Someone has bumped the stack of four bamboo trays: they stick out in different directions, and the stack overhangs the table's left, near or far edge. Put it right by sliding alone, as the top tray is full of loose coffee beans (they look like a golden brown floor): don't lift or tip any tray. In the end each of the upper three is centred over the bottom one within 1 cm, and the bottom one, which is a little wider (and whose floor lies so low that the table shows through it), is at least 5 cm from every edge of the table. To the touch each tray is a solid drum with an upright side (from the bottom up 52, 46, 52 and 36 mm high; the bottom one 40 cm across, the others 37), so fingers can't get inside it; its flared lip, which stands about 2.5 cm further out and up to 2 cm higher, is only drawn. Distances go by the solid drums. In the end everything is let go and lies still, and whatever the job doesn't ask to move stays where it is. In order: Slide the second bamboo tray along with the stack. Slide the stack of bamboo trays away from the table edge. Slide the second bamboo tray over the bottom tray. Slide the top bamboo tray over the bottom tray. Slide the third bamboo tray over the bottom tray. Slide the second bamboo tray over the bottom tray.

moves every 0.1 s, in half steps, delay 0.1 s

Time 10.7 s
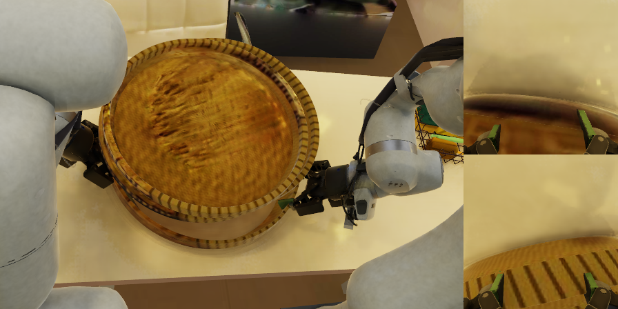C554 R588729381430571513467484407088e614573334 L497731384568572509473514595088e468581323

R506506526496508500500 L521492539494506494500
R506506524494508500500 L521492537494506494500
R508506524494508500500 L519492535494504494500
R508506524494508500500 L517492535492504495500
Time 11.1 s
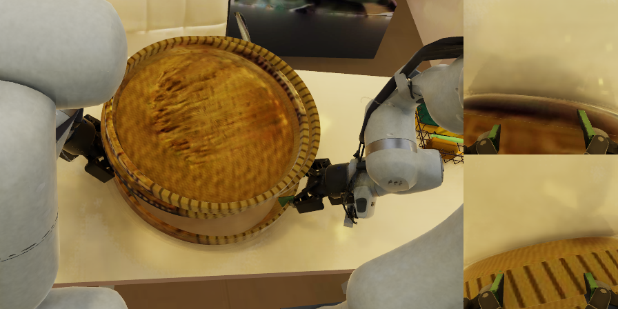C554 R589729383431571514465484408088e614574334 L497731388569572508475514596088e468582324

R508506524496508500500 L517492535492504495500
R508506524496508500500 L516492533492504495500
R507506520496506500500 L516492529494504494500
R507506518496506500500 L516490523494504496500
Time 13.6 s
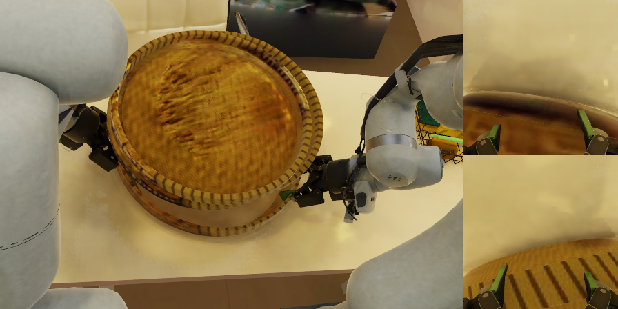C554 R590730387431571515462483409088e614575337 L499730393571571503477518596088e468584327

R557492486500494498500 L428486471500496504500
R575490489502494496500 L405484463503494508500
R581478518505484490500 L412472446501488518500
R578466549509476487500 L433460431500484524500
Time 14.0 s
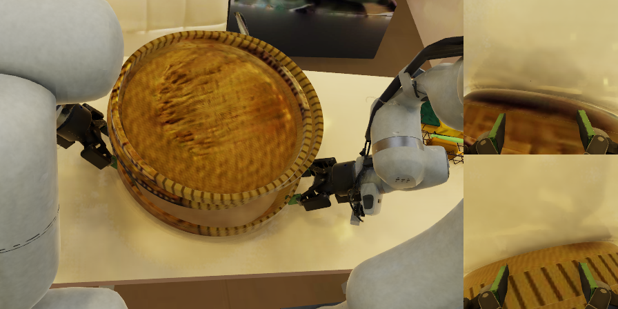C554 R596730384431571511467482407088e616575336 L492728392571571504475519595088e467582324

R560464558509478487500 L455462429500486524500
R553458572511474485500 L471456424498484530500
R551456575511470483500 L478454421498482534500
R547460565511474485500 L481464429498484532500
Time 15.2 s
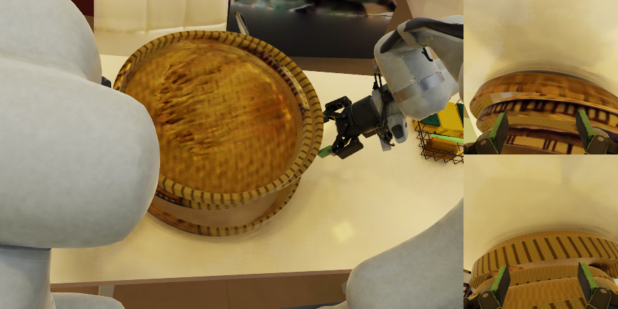C554 R606714413443582493508496400088e616576338 L496707374545589511449515584088e477566285

R518486579507472483500 L484462449504484532500
R509488576507474483500 L487462457506484530500
R505490566507476483500 L483468465508486528500
R504490558505478486500 L482474471508486528500
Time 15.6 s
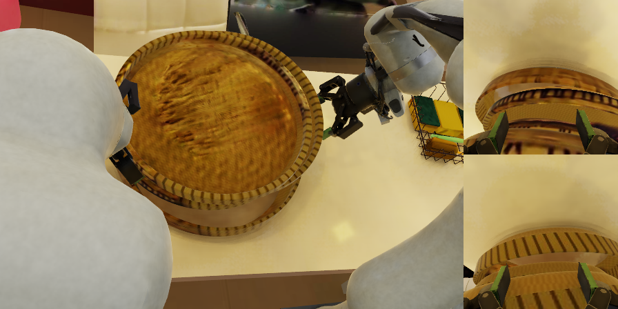C554 R604711422450586488522499402088e614577341 L501701369535593512441512580088e481566271

R506490552505482488500 L478480477508488526500
R509490547503486488500 L473484482508490522500
R517494537503490490500 L463492487509494519500
R516498531503492492500 L461496493509494515500
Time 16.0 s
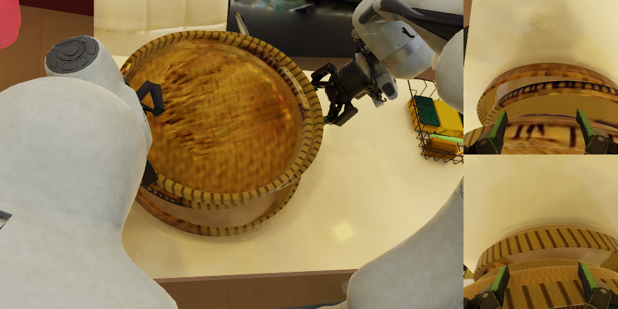C554 R601709427454588485529500404088e612579343 L504697366528595513437508577088e483567263

R516498525503492492500 L464498497507496516500
R514498523503492492500 L468498500507496516500
R510498523503492492500 L470496502507496516500
R508496524503494492500 L472494504507496514500
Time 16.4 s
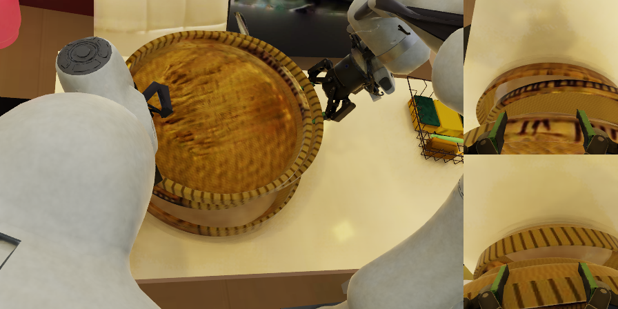C554 R599708428455588485532500405088e611579343 L505697365525596513435506576088e484567261

R512498521501494492500 L470494506509496511500
R518500521501496492500 L467494508509498511500e527508478
R523500518502498494500 L465496509509498509500e525508482
R523502518502498494500 L463498509507500510500
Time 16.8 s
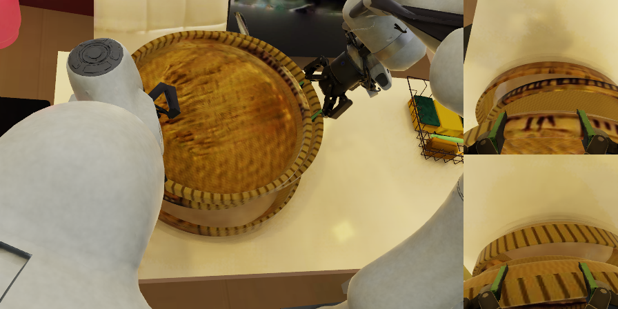C554 R597708429456589484534500406088e611579343 L506696365522596514435504575088e485568260

R523502516502498494500 L464496507507498508500
R523502516502498494500 L468496506506498506500
R521502515 L468496506506500506500
R519502513 L472498504506500504500
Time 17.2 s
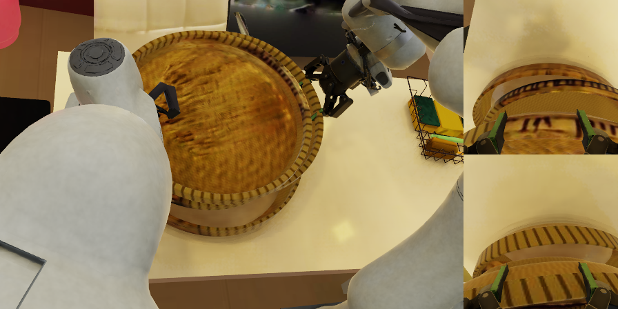C554 R598708430458589484535500406088e610579344 L505696366521597515434503575088e487568259

R515502507 L480500501506502504500
R508500501 L486502497
L492504495
R498498496 L496504496
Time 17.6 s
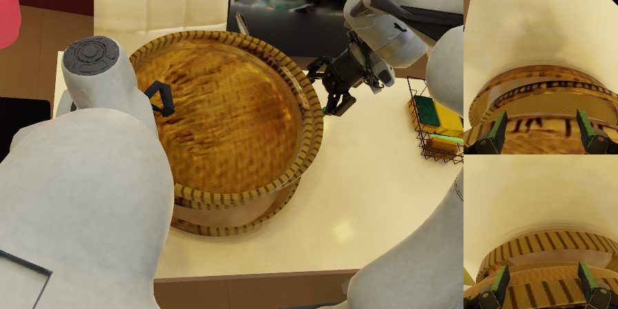C554 R601708431459590484535499406088e611580345 L502695366520597516434501575088e488568258

R498498498
R498498498
R498498498 L504500502
R498498498 L506500502
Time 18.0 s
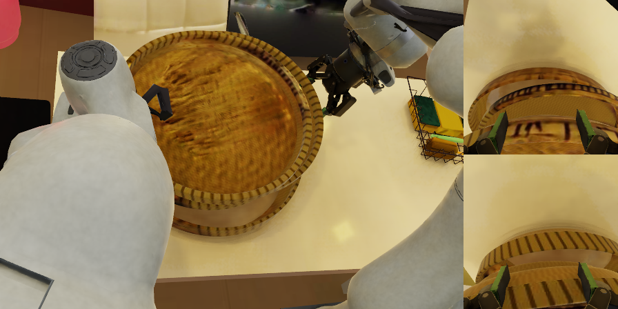C554 R601708431459590484535499406088e611580345 L501696366519597517434500575088e488569257

L506500502
L506500502
L504500502
L504500502
L504500502
R494498496 L511500507
R488498495 L515500513
R479498491 L522502523
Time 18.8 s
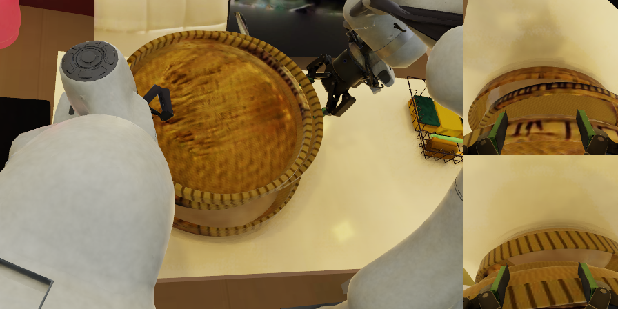C554 R600708431459590484535499406088e610580345 L501696366519597518434499575088e488569257

R471498488 L530502532
R477498490 L535504536
R483498489 L537508537494496498500
R491498491 L539510543494496496500
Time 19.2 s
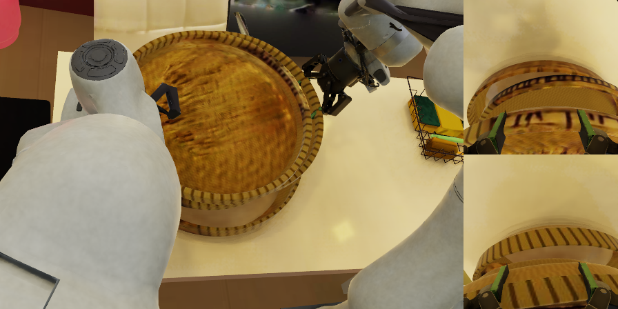C554 R597708431459590483537499407088e609580345 L505694369519596519435497576088e488568258

R495498490 L542512549494496498500
R495498490 L544512555494496498500
R495498490 L548512559494498498500
R495498492 L540512553494498498500
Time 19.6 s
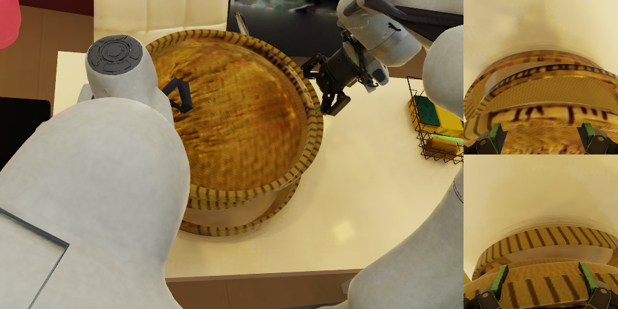C554 R597708430459590483536499407088e609580344 L510694373519596520434498576088e488568263

R496496494 L534512552494498498500
R496496498 L529510548494498500500
R496496498 L523510542494498500500
R496498500 L521508541
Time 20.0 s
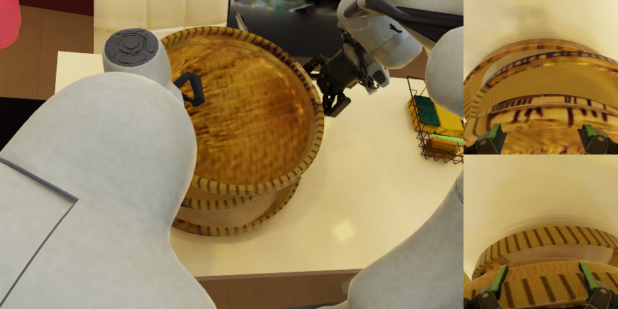C554 R597708430460590484535499406088e609579343 L514695376519596519435498576088e488567269

R496500500 L519508541
R496500500 L517508537
R496500500 L517508537
R496500500 L517508537
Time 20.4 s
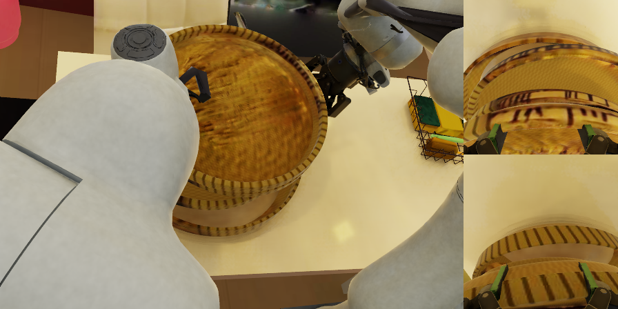C554 R597708430460590485535500406088e610579343 L516695378520596518435499576088e488567271

R496500500 L519508539
R496500500 L519510539
R496500500 L517510537
L512510533
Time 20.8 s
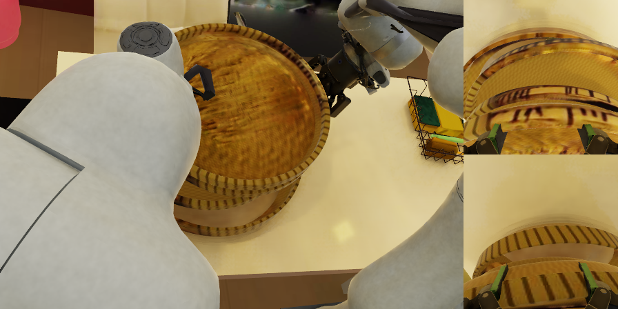C554 R597708430459590485534500406088e610579343 L517695380519596518435499576088e488567273

L508508530
L506508528
L506508526
L506508524
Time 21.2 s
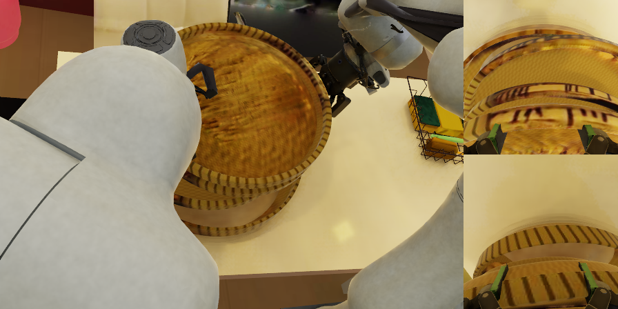C554 R597708430459590485534500406088e610579343 L518695381519597518435499576088e488567276

L503508518
L501506510
L500504504
hold
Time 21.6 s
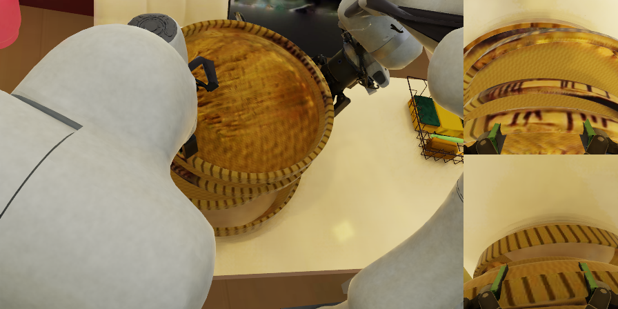C554 R597708430459590485534500406088e610579343 L519696384520597517434501575088e487566279

L498498494
L498498494
L498498494
L498498494
L498498494
L498498494
L498498494
L498498494
L489498487
L480498479
L462498467502502500500
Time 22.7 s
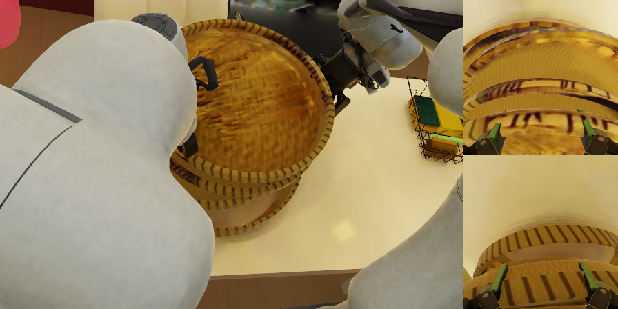C554 R597708430459590485535500406088e610579343 L519696384520597517434501575088e487566279

L443498456502504498500
L423506453506510494500
L410514452507514489500
L415518456507514487500
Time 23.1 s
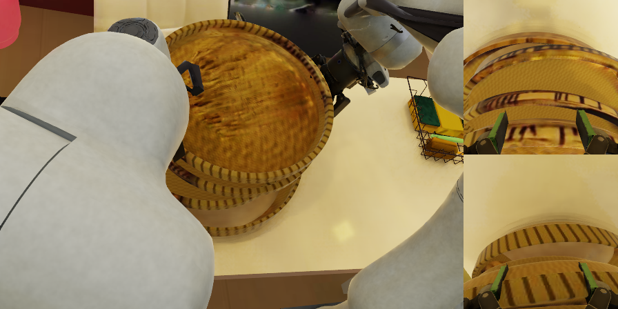C554 R596708429459590484535500406088e610579343 L510697380522596518436500577088e486566276

L417530462507514487500
L424540467507514487500
L424548473509516487500
L444542478507514489500
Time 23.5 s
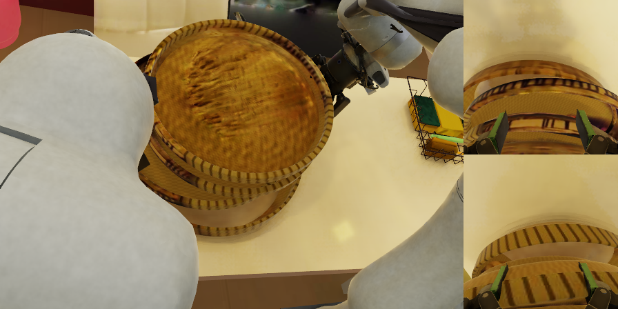C554 R596708429459590484535500406088e610579343 L496701376528594521440500580088e483566276

L466560496505514490500
L487570513503512490500
L498578522503512490500
L502578530501512490500
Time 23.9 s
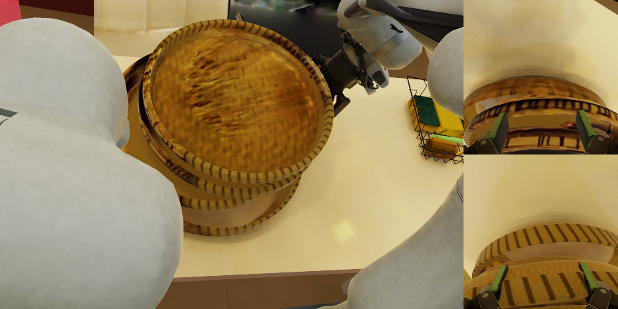C554 R596708429459590484535500406088e610579343 L491708375532592523444499583088e480566282

L502566532501510492500
L506556532502506494500
L512544529502504494500
L516536525502504494500
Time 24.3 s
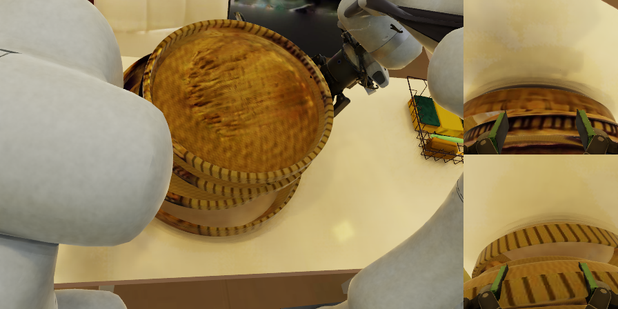C554 R596708429459590484535500406088e610579343 L491715378535591522447500585088e479567293

L516530523502504496500
L514528521502504496500
L513528519502504496500
L513528517502504496500
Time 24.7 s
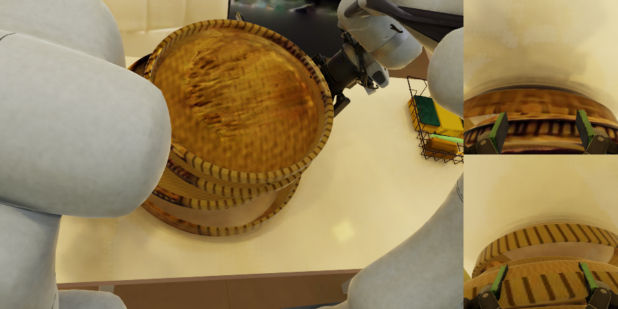C554 R596708429459590484535500406088e610579343 L493717380536591522448500585088e478568297

L511526515
L509524513
L507520510
L507518508
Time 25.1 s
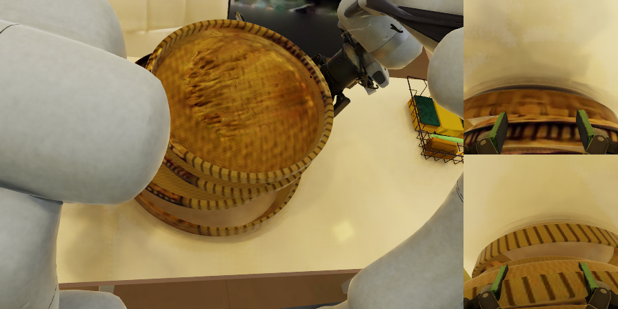C554 R596708429459590484535500406088e610579343 L494718382537591522449500586088e478569300

L504516506
L504516506
L502514506
L500512506
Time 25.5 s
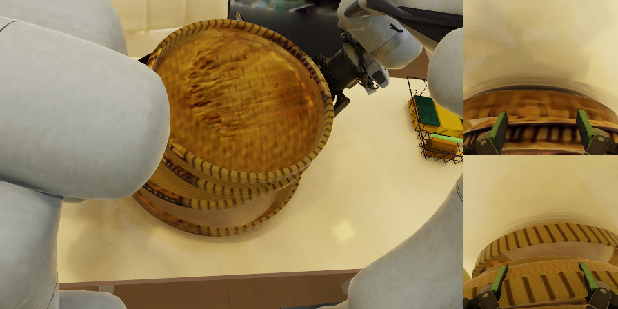C554 R596708429459590484535500406088e610579343 L495719382537590522449500586088e478570301

L498506504
hold
hold
L500496498
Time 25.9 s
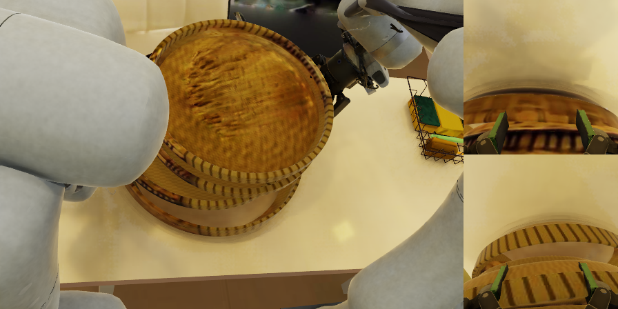C554 R596708429459590484535500406088e610579343 L494721383538590522449501586088e478571303

L502496498
L502496498
L500496498
L500496498
L500496498
L500496498
L500496498
L500496498
L506496502
R498502500 L511496507
L519494513
L525494518
R488502497 L523496516
R479502493 L517500511
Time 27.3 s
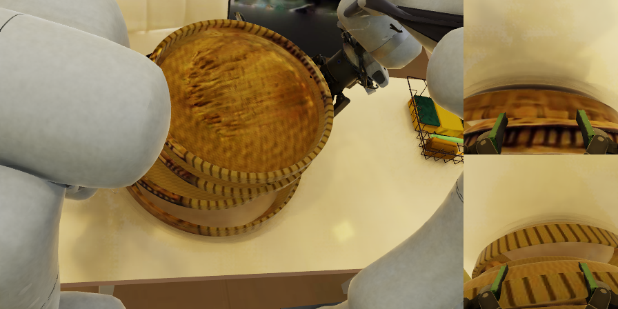C554 R596708430459590484535500406088e609579343 L497720384538590522451499587088e478571303

R463502489 L510502505
R447500482 L508504503
R436500474 L506504504
R432500469 L506504504
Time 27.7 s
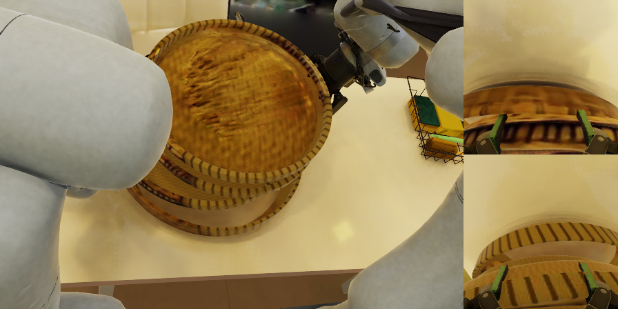C554 R594708430460590484536500407088e609579343 L497719385538590522451499587088e478571303

R440500468 L506504504
R446498468 L504506504
R454494467 L500506502
R460492469 L498506502
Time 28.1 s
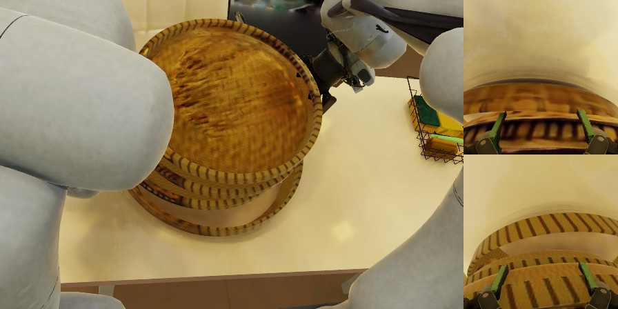C554 R588709429460590484536499407088e607579343 L498719385538590522449500586088e479571304

R462490469 L498506502
R462490469 L498506502
R460488467
R457488465
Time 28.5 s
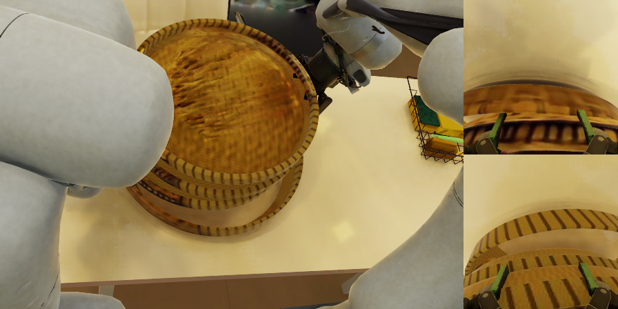C554 R586710428460590484536499407088e606579343 L498720385538590522449500586088e478571304

R462486467
R466484468
R472484470
R476484472
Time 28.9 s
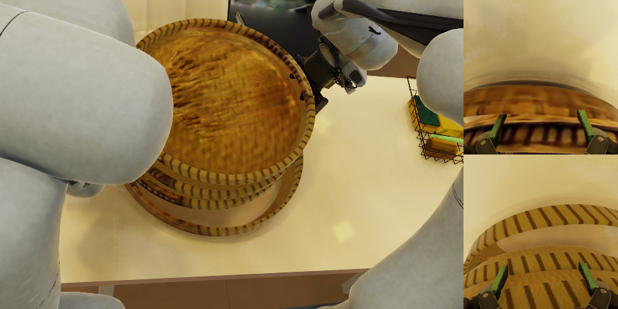C554 R584710428461590484536499407088e606579342 L498720385538590522449501586088e478571305

R476484472
R476484472
R478484471
R486488477
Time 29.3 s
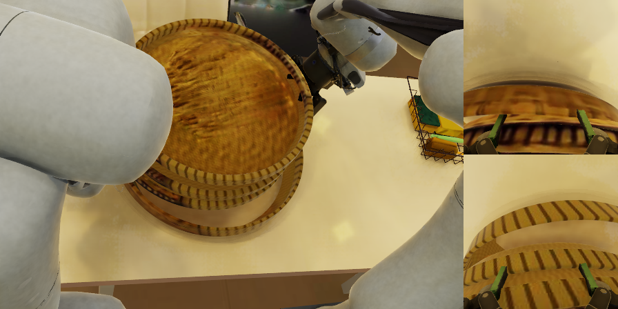C554 R581709426460590484535499406088e606578341 L498720385538590522449501586088e478571305

R495492484
R503498492
R506502498
R506504502
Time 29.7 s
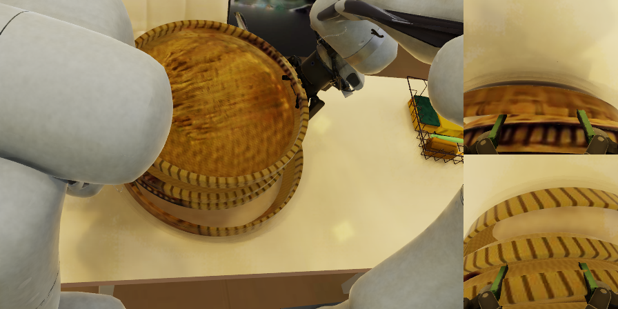C554 R580707424459590485534500406088e606576338 L498720385537590522449500586088e478571305

R506506504
R506506504
R506506504
R506506504
R506504504
R506504506
R504504506
R504504506
R502504506
R502504506
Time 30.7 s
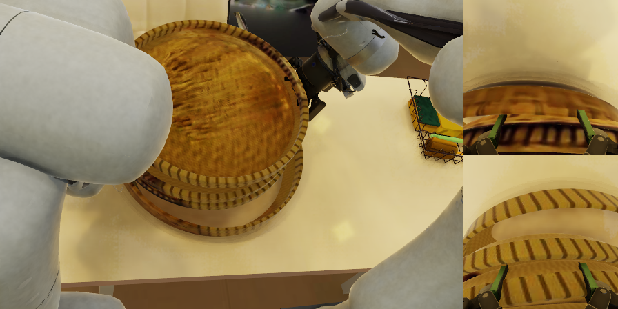C554 R580707423459590485534500406088e606576338 L498720385538590522449500586088e478571305

R500502506
R500500506
R501500508
R500498506
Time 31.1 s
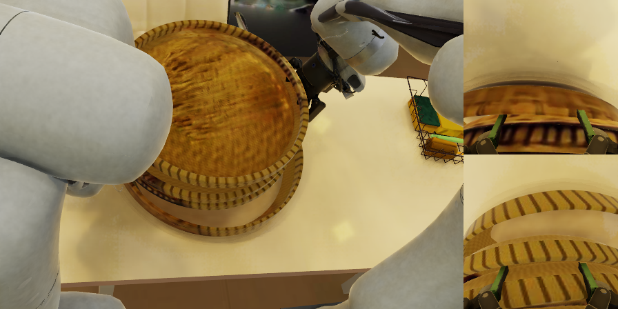C554 R581708424459590485535500406088e606576339 L498720385538590522449501586088e478571305

R500500506
hold
hold
hold
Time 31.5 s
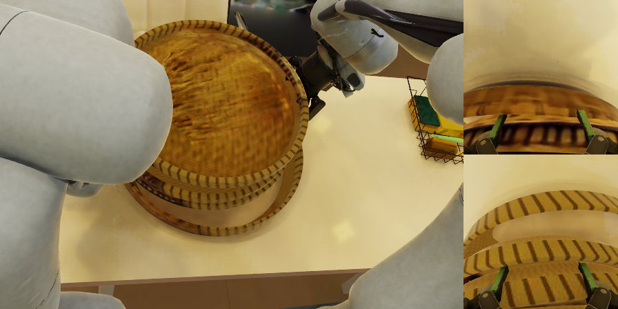C554 R581708424459590485535500406088e606577339 L498720385538590522449501586088e478571305

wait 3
R510498501 L489498493
R521498507 L481498487
R541502507500504500500 L457498485500504500500
R557506508500506500500 L437496484500510500500
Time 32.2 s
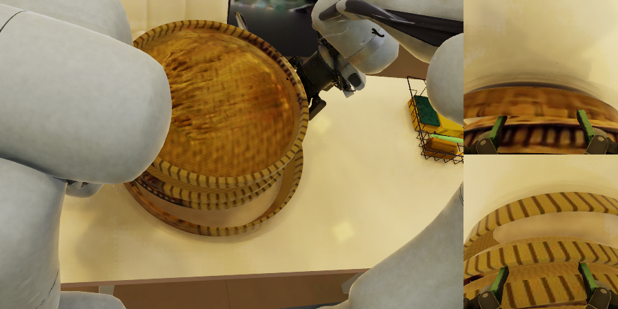C554 R582708425458590485534500406088e607577340 L496721385538590522450500586088e477571305

R564520491500512502500 L429496511500524500500
R565528477500518502500 L428496537502536500500
R542526475500516504500 L453496541502528500500
R531528460500520504500 L469500566502530498500
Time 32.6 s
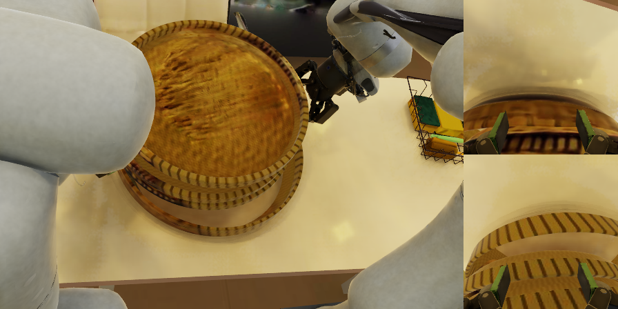C554 R592710424457589486528499404088e609577340 L485719386540590516462500593088e474571305

R525532454502524504500 L480510582500536500500
R530536444504530504500 L483518601498544500500
R535536433506532504500 L480526616498546500500
R543532425506532504500 L485532623498546498500
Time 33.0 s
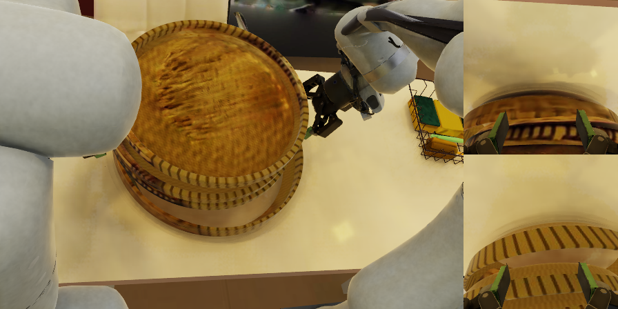C554 R595716420454588489519498402088e610577340 L483716393542590510480499598088e472573308

R545526421506532504500 L489536627498548498500
R546520417506534504500 L499536626498550498500
R548516414506534504500 L505536628498550498500
R532516410506534502500 L513534627500550500500
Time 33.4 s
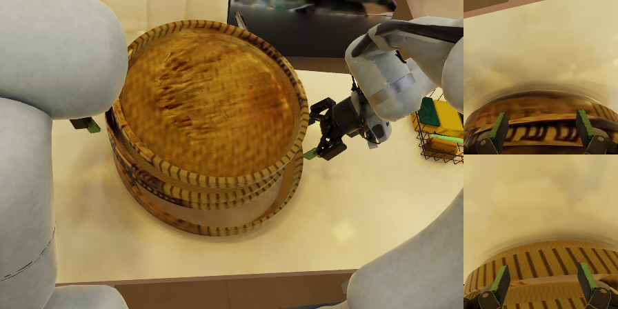C554 R603723410450587497503498400088e613576339 L482716409543590496508500600088e468580321

R518516409506534502500 L519534627500550500500
R505506427504524500500 L519534599500536500500
R493508426504524500500 L533534596500536498500
R487508433504524500500 L541534591500536498500
